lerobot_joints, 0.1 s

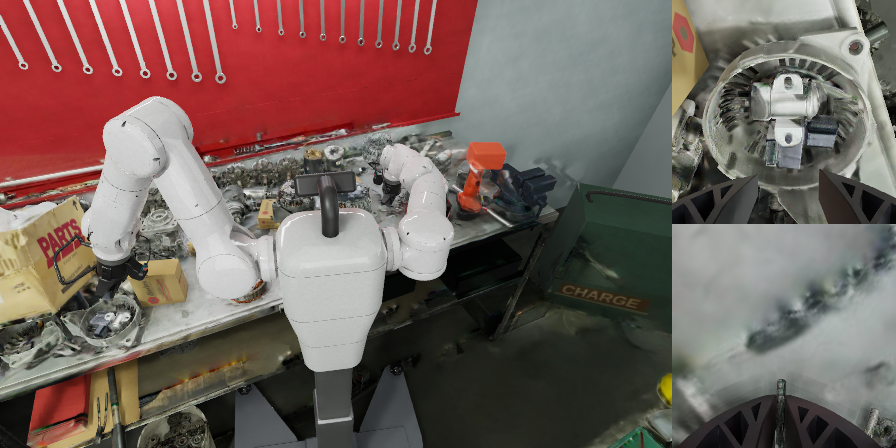R joints -3 -68 -43 -29 60 32 47, 623 -322 13, 24 -5 -97, 76 -62 22, 3. L joints 96 76 -26 -130 -16 -11 -8, 146 559 171, 9 36 -93, -99 17 -3, 39. Camera -577 62 958, 76 -10 -65, -13 -99 0
{"right_j1.pos": -2.8, "right_j2.pos": -67.8, "right_j3.pos": -42.8, "right_j4.pos": -29.0, "right_j5.pos": 60.4, "right_j6.pos": 32.4, "right_j7.pos": 47.5, "right_grip.pos": 4, "left_j1.pos": 95.6, "left_j2.pos": 75.8, "left_j3.pos": -26.4, "left_j4.pos": -130.1, "left_j5.pos": -15.6, "left_j6.pos": -11.2, "left_j7.pos": -7.6, "left_grip.pos": 49}

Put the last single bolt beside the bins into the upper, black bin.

{"right_j1.pos": 1.1, "right_j2.pos": -66.3, "right_j3.pos": -43.0, "right_j4.pos": -33.8, "right_j5.pos": 60.1, "right_j6.pos": 34.3, "right_j7.pos": 48.1, "right_grip.pos": 0, "left_j1.pos": 95.6, "left_j2.pos": 75.8, "left_j3.pos": -26.4, "left_j4.pos": -130.1, "left_j5.pos": -15.6, "left_j6.pos": -11.2, "left_j7.pos": -7.6, "left_grip.pos": 51}
